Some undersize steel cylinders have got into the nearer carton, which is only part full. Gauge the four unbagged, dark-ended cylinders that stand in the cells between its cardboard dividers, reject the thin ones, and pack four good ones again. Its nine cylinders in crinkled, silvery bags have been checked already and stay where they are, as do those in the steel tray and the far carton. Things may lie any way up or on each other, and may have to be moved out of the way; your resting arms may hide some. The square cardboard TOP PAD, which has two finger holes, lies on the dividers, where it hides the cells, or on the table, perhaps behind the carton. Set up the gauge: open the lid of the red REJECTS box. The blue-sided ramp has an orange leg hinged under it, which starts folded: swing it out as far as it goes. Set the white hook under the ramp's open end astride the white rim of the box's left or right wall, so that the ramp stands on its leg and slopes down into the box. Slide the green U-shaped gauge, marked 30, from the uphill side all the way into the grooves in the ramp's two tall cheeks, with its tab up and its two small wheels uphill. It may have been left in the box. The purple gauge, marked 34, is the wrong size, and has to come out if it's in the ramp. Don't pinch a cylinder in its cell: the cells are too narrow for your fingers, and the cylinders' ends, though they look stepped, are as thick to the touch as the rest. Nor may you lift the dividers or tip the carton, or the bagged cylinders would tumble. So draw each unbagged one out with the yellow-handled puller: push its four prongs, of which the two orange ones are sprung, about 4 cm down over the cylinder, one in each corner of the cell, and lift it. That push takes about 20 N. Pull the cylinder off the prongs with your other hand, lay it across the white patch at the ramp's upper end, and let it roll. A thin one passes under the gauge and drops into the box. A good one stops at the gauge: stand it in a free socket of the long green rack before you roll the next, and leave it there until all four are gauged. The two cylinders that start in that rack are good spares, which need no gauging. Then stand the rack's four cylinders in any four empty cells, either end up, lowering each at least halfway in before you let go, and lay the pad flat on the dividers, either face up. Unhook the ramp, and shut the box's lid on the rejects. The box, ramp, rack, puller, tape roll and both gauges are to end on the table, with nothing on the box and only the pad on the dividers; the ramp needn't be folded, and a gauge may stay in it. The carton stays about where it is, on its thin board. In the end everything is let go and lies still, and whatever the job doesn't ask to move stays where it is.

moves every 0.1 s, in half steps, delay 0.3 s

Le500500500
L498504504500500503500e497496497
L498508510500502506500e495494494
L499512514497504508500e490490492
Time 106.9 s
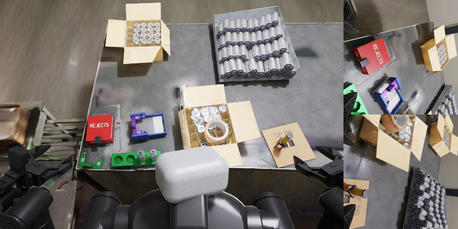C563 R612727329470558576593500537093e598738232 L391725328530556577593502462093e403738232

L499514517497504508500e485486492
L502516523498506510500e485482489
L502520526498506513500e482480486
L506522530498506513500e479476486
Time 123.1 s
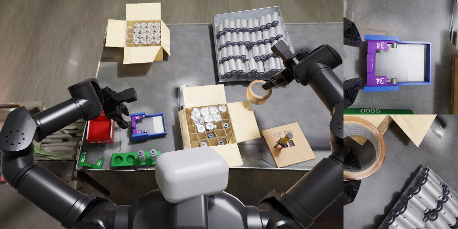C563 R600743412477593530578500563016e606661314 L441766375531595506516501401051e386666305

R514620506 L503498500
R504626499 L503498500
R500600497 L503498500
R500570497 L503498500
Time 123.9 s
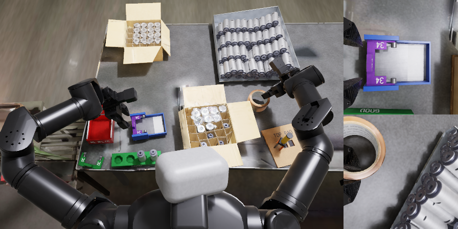C563 R607776417480593531582499557016e598682323 L441766375531595506516501401051e386666305

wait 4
R500512500 L506514500
R500526500 L510526502
R500534497 L511540498
R499532499 L514544498
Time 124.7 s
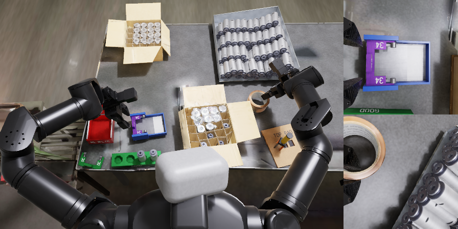C563 R607777417480593531582499557016e598683323 L442766375531595506516501401051e386666306

R500524500 L513540496
R499520499 L511534498
R500512500500500500522 L504520499500500500460
R500504500499500501522 L501508499499500501460
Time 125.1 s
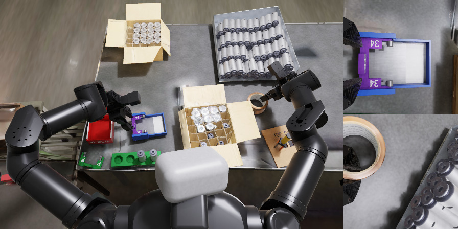C563 R607782417480593531582499557016e596687324 L444773375531595506516502401051e388669308

R500504497499500501519 L500502500500500500460
R501504499500500500508 L500502500500500500465
R500504497 L499502499499500499465
L499502499500500500465
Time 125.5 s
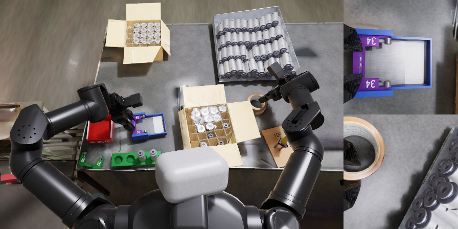C563 R607784417479593531582500557032e594689324 L446776375531595506516501401036e389670310

hold
hold
hold
hold
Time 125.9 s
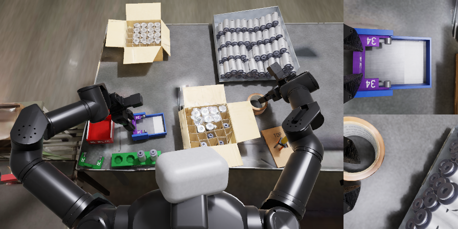C563 R607784417479593531582500557037e595689324 L446776375531595506516501401036e389670310

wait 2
R506480492 L507500502
R512460486 L517500504
R515430487 L531500504
R511420488 L538500506
R506428495 L541500506
R504442499 L541500506
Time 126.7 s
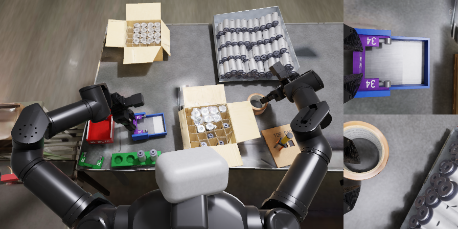C563 R609780415479593530583501556037e599684322 L448776376531595506516501401036e391670311

R501470499 L541500506
R501488501 L541500506
L539500505
L539500505
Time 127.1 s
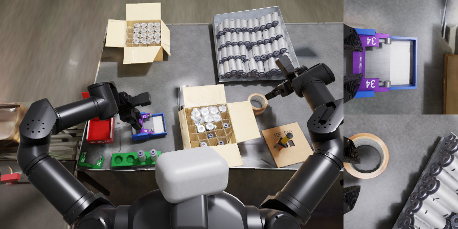C563 R610767413479593531583500556037e605675318 L455776377531595506516501401036e395670315

L539500505
L538500506
L524498505
L510498502
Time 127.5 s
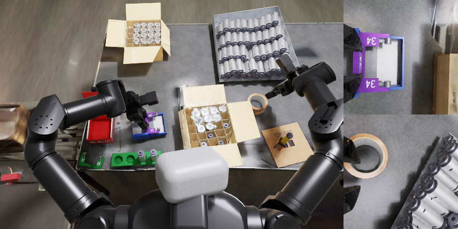C563 R610767413479593531583500556037e605674318 L463776378530595506516501401036e399670319

hold
hold
hold
hold
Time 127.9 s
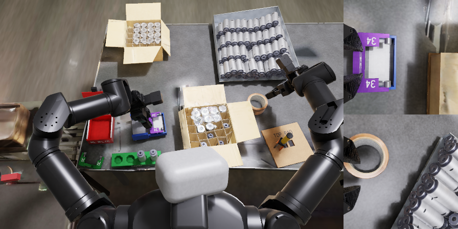C563 R610767413479593531582500557037e605674318 L466776378531595506516501401036e401670320

hold
L503476503499498499490
L501456504499496499490
L500456527503472497490
L498472540503450497490
L496488547501440499490
L499494550503438497490
L502498550503436497490
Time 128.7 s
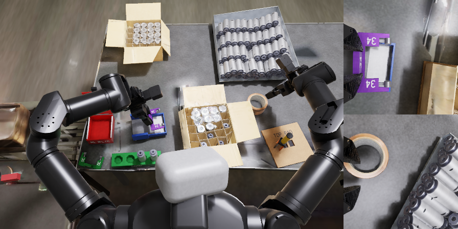C563 R610766413479593531582500557037e605674318 L466770381530595511531501405036e402668320

L499498550502434496490
L499498550502438496490
L496500549503438497490
L498518545504440499490
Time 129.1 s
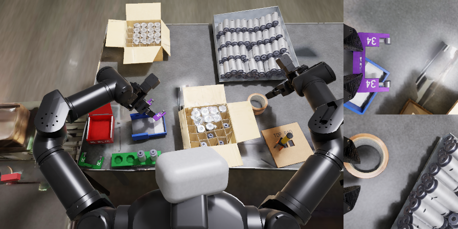C563 R610766413479593531582500557037e605674318 L465769391523594525571501430036e404672323

L498536540503444500490
L498560534501446499490
L500572538501446499490
L499574520500466500490
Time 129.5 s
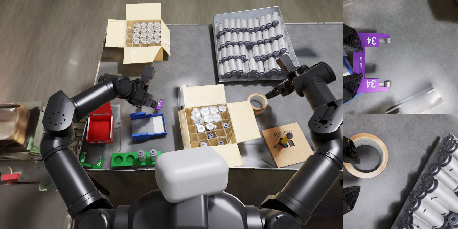C563 R610766413479593531582500557037e605674318 L464770401510593536595502469036e408678325

L504564507500486500490
L500546503
L499532501
L499514501
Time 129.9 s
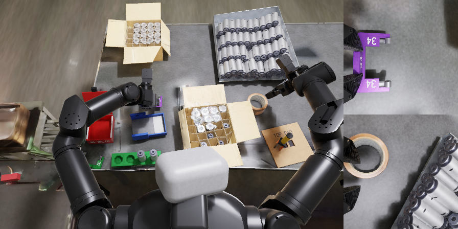C563 R610766413479593531582500557037e605674318 L464783407499592538600501499036e413687327

L500504500
hold
hold
hold
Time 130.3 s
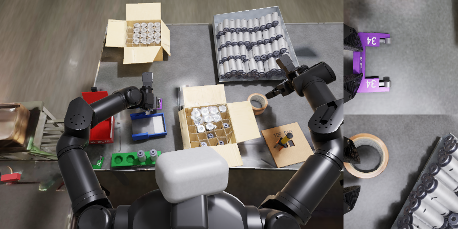C563 R610766413479593531582500557037e605674318 L464789407499593538600501501036e415690328

hold
L499500501500500500515
L499500501500500500515
L500500500500500500513
L500500500500500500506
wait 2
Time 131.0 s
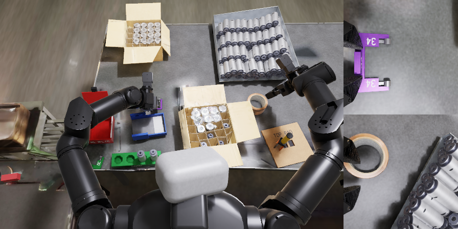C563 R610766413479593531582500557037e605674318 L464789407499592538600501501046e415690328

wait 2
L500478492
L501454483
L502426482497516500482
L502410482492530500482
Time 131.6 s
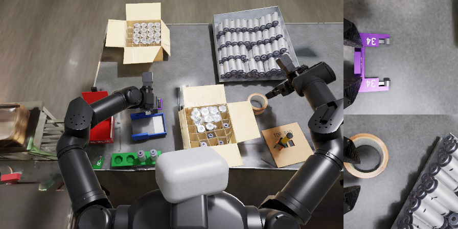C563 R610766413479593531582500557037e605674318 L464788407498593538600501501049e414689328

L501422486490550504487
L499442487490568509495
L498468483489572515500
L501478483489572515500
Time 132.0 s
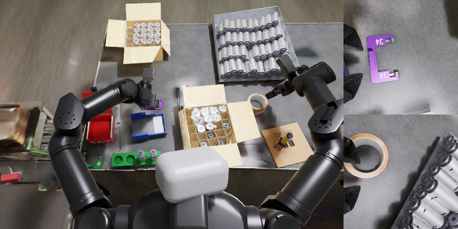C563 R610766413479593531582500557037e605674318 L465775402504594533599502483035e412681327

L504488478489574515500
L505492476491576517500
L506498471491576517500
L500500470491576517500
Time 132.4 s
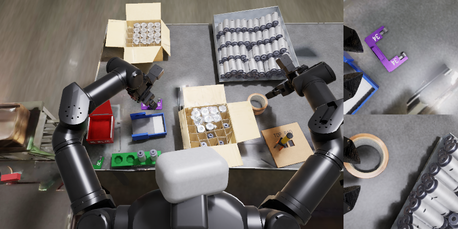C563 R610766413479593531582500557037e605674318 L465769398510597521575506434032e418672329

L496502471492576515500
L496502471492576515500
L494504470494576514500
L494502473495576513500
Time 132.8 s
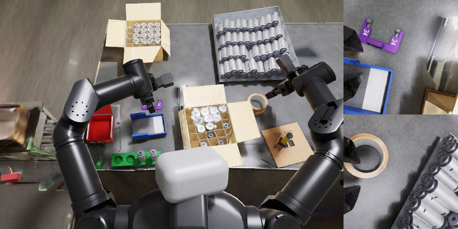C563 R610766413479593531582500557037e605674318 L466768392508599508519507402032e422664329

L494502473495576510500
L494502476497576506500
L493502474498576504500
L494502476500574503500
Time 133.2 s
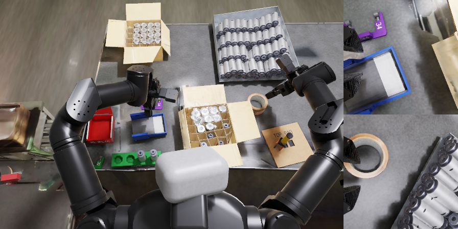C563 R610766413479593531582500557037e605674318 L467768388503600502468503405032e421660328

L497500476499574501500
L497500479496576501500
L497500481496574501500
L499502482496574501500
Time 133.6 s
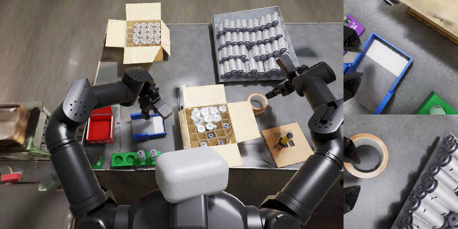C563 R610766413479593531582500557037e605674318 L467768382501600500416501445032e419659327

L504500480496576501500
L504500480496576501500
L507498481496576501500
L509498481494576503500
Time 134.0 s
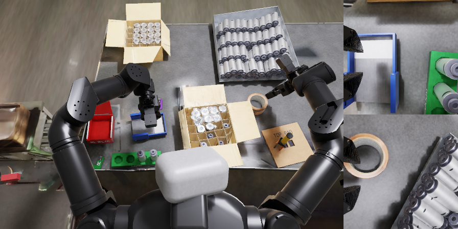C563 R610766413479593531582500557037e605674318 L466768377499600497400499493032e421660328

L512498478493576501500
L515500478493576501500
L518504475493576501500
L523506469492576500500
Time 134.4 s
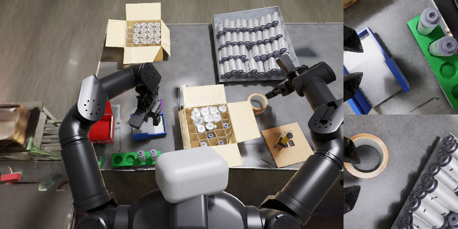C563 R610766413479593531582500557037e605674318 L465769373494600495413497549032e428663331

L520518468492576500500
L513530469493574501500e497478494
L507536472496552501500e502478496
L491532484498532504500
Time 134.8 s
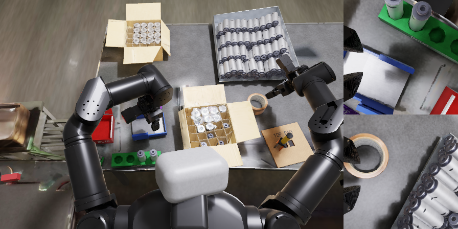C563 R610766413479593531582500557037e605674318 L467770370489599495452499588032e430665332

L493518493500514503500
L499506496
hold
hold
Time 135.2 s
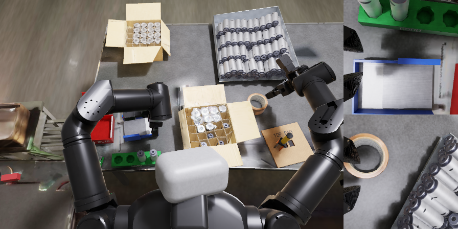C563 R610766413479593531582500557037e605674318 L468776366487599497483501599032e430663331

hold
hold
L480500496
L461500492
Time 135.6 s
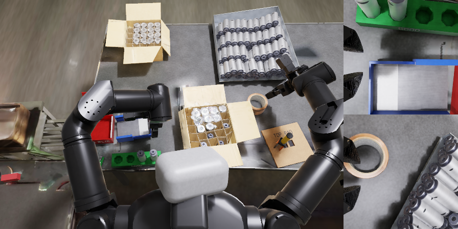C563 R610766413479593531582500557037e605674318 L468776366486599497484501599032e430663331

L430500491
L413500487
L424500488499500501500
L448500490
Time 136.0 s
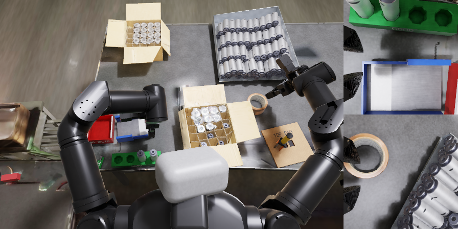C563 R610766413479593531582500557037e605674318 L463776365486599497485501599032e425663330

L476498497
L490498498
hold
hold
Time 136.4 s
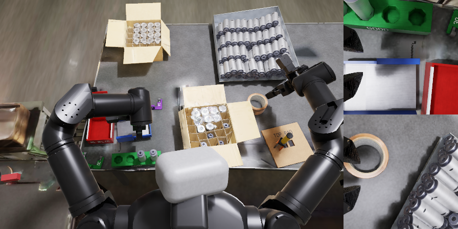C563 R610766413479593531582500557037e605674318 L450776363486599497485501599032e416661326

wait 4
L497520500
L494540500
R489480497503496500507 L490550495
R476458492506494503507 L490548495
R458422489508490506506 L494528497499500501467
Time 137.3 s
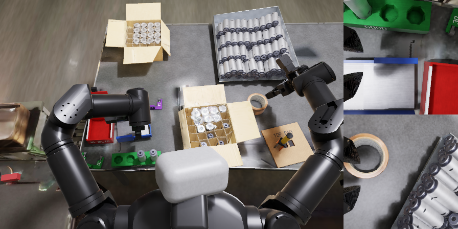C563 R610766413479593531582500557037e605674317 L449778364486599497485501599032e415662326

R445398487510488508500 L497512497499500501467
R433384488512484511500 L501502501500500500478
R430386485514484512500 L500502500500500500495
R415406477515482513500 L500502500500500500495
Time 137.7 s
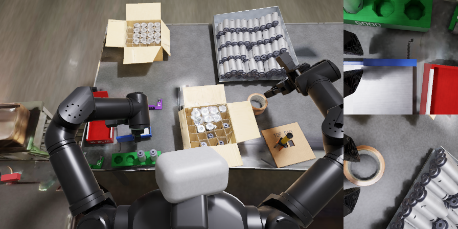C563 R604756411475591532579500561043e610668312 L448786363486599497485501599014e415666327

R399420472516478515500 L500502500500500500495
R386452466517474519500
R378474467519472521500
R376496459515472522500 L506480500
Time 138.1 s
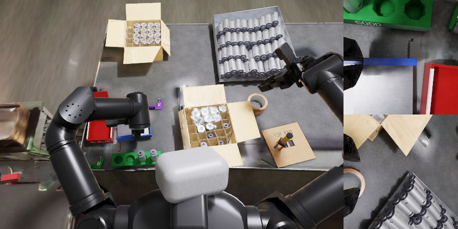C563 R588736407463585537571501570044e616660303 L448786363486599497485501599006e415666327

R373500458513470523500 L510458502
R376506459512472525500 L518436505504502486495
R376506459512472525500 L524430508507502475495
R377506457509472524500 L522428504508502455495e396466427
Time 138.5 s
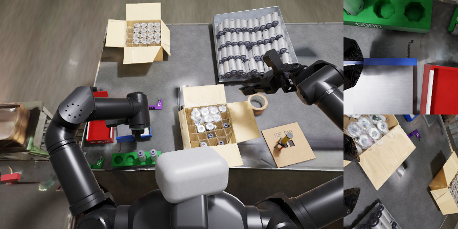C563 R563730400443573538555500583044e621662297 L448784362486599496485502599006e414665326

R379506459509472524500 L528426501512504438495
R377508457507472526500 L520424498510500434495
R377510457504472526500 L524428494509500432495
R377512457503472524500 L527426497509500432495
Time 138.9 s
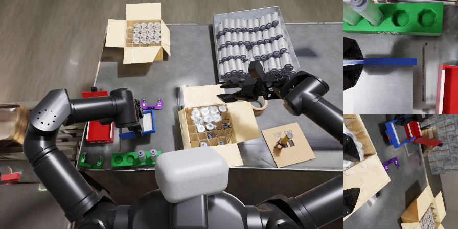C563 R537729393424558530537500593044e621667299 L455771362511599499488502599006e401660316

R379512459503474524500 L526426496509500432495
R382526459502474526500 L524428497509502432495
R383540460500474527500 L521434497506502435495
R394560464499476523500 L516450499504500451495
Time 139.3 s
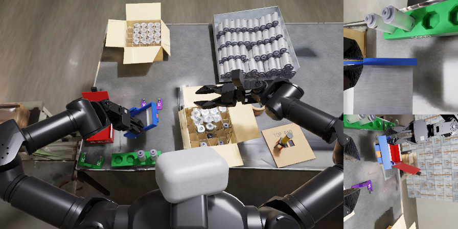C563 R511729385410541516517500599044e615673308 L461756361557582504491501600006e379669295

R404570466496478520500 L510466499503500465495
R432556475496484514500 L506480500502500482495
R454542485498490510500 L501492501
R479518498500496506500 L501494501
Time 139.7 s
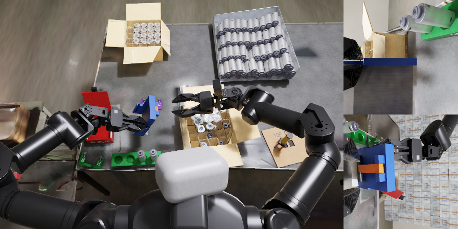C563 R488736377403524498498499600044e603685319 L466744360585552506493500600006e373678285

R493508498 L501492501
L501492501
L501492501
L504492502
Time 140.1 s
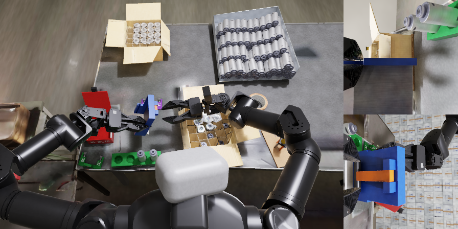C563 R479743374402518491491500600044e594694324 L466743360587548507492501600006e373679284

L504492502
L504492502
L504492502
L504492502
L501494501
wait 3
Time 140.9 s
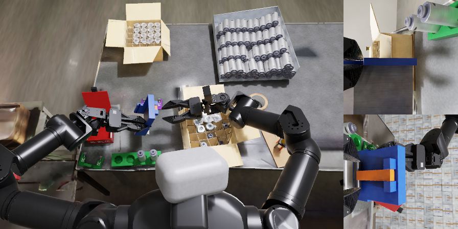C563 R479743374402518492492500600044e594694324 L466743360588548507492500600006e373679284

R485502498500500500494
R469504498500500500494
R455506495500500500495
R452508498
R456508496
R462508497
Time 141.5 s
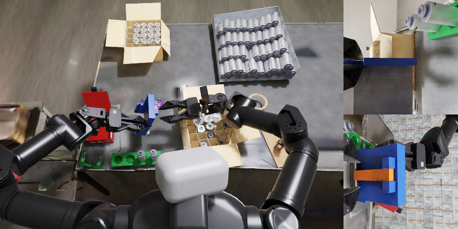C563 R475743374402517492492500600039e592695325 L466742360588548507492500600006e373679284

R479506498500498500494
R493502498500498500494
R500500500500500500488
R499500499500500500488
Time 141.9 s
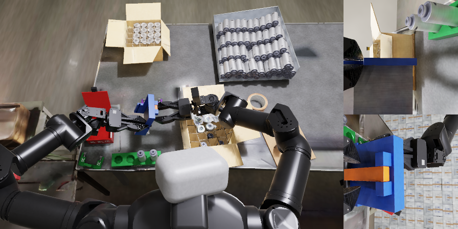C563 R467745374402517492492500600038e587696327 L466742360588548507492500600006e373679284

R500500500500500500488
R500500500501500499488
R500500500501500499488
R499500499500500500489
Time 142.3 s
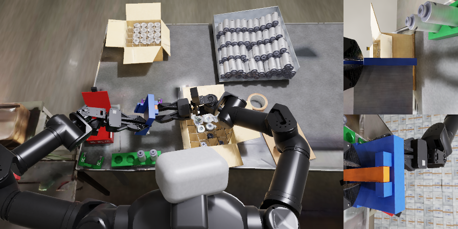C563 R467745374402517491491500600025e586696327 L466742360588548507492500600006e373679284

R499500499500500500494
R499500499500500500494
R511504501502500490494
R521506502501500480504
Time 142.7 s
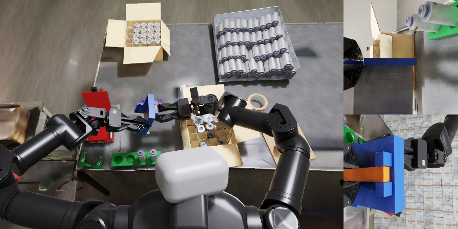C563 R467745374402517492491500600021e586696327 L466742360588548507493500600006e373679284

R532506503503500473500
R537504505504500472500
R537498505504500472500
R537494505504500472500
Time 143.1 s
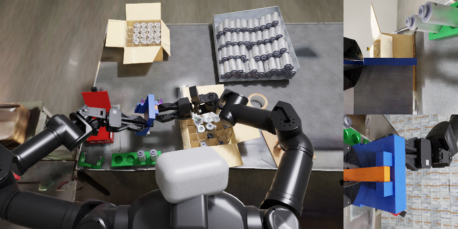C563 R469745374404526492491500600021e588691327 L466742360588547506493500600006e373679284

R537488505506500473500
R534484504504500475500
R531480504503500473500 L499504501
R528476504504500472500 L499504501
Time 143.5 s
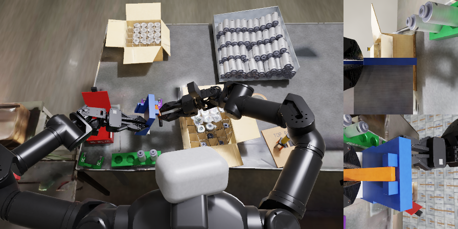C563 R477746374411544493492500600021e592679326 L466742360588547506493500600006e373679284

R524472503504498472500
R521470502504498472500
R515470502504498475500 L499504499
R510472502505498476500 L499504499
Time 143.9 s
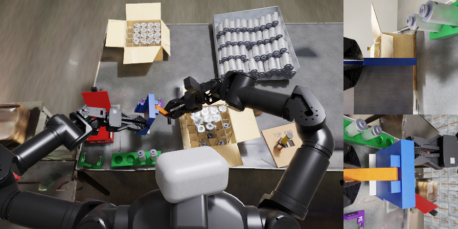C563 R483743375421561494492500600021e592667325 L466742360588547507493500600006e373679284

R503480500504500486500 L499504499
R497486500 L499504499
R496492498 L500504497
R496494498 L500504497
